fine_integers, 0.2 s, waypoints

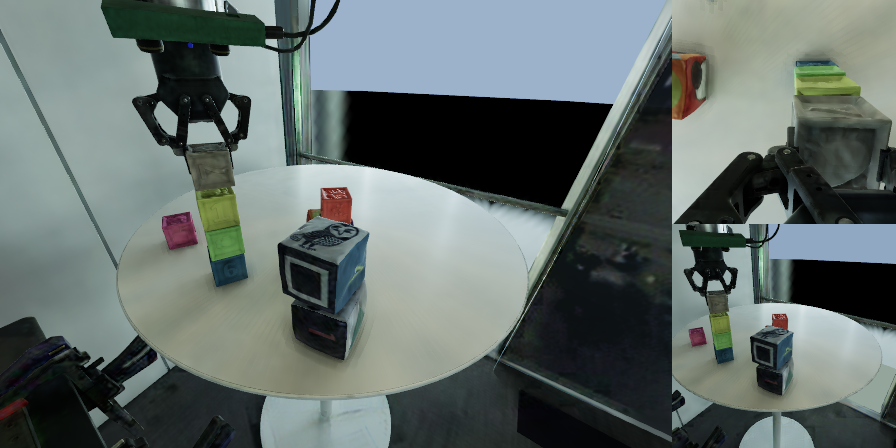R 447 10 204, 1 0 -100, -88 47 -1, 50. Camera 237 -361 324, 72 48 -49, 57 -82 3
44699,1008,20441,-16187,26833,-115,4961

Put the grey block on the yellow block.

44303,649,20310,-16196,26737,-157,940
